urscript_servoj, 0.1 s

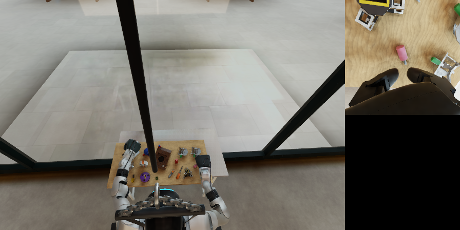R joints -11 -45 18 -8 -63 25 19, 333 -228 108, 23 0 -97, 94 26 22, 15, tips -25 69 123, -25 91 122, -58 39 53. L joints -52 34 -28 44 81 -12 -7, 434 224 124, 20 46 -86, 81 -58 -12, 81, tips 19 29 126, 21 121 127, 46 35 50. Camera -75 -17 1056, 66 -4 -75, -5 -100 1
servoj([-0.1903, -0.7769, 0.3228, -0.1438, -1.1046, 0.4334, 0.3279]) # right
rq_move(216) # right
set_thumb([-0.025, 0.069, 0.123]) # right
set_index([-0.025, 0.091, 0.122]) # right
set_middle([-0.058, 0.039, 0.053]) # right
servoj([-0.9036, 0.5920, -0.4931, 0.7746, 1.4155, -0.2104, -0.1267]) # left
rq_move(34) # left
set_thumb([0.019, 0.029, 0.126]) # left
set_index([0.021, 0.121, 0.127]) # left
set_middle([0.046, 0.035, 0.050]) # left

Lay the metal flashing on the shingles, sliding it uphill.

rq_move(224) # right
servoj([-0.9039, 0.5826, -0.4978, 0.7930, 1.4233, -0.2011, -0.1085]) # left
rq_move(18) # left
set_thumb([0.019, 0.030, 0.126]) # left
set_index([0.021, 0.120, 0.127]) # left
